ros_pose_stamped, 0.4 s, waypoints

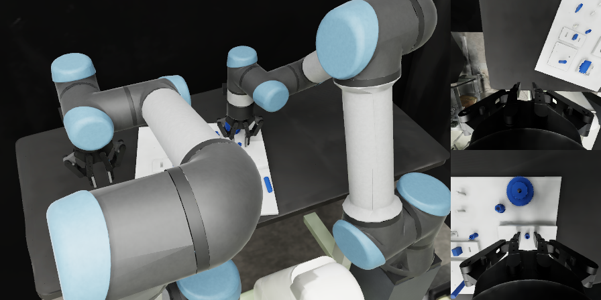R 488 -46 45, 0 0 -100, -33 -94 0, 31. L 342 371 209, -1 0 -100, 0 -100 0, 27. Camera -441 413 974, 67 -30 -68, -41 -91 0
right_pose: {position: {x: 0.4879, y: -0.0464, z: 0.0449}, orientation: {x: -0.986, y: 0.169, z: 0.001, w: 0.002}}
right_gripper: {position: 0.0308}
left_pose: {position: {x: 0.3417, y: 0.3706, z: 0.2091}, orientation: {x: -1.000, y: 0.000, z: 0.003, w: 0.000}}
left_gripper: {position: 0.0267}

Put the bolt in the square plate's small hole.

right_pose: {position: {x: 0.4869, y: -0.0469, z: 0.0438}, orientation: {x: -0.986, y: 0.169, z: 0.002, w: 0.002}}
right_gripper: {position: 0.0000}
left_gripper: {position: 0.0271}
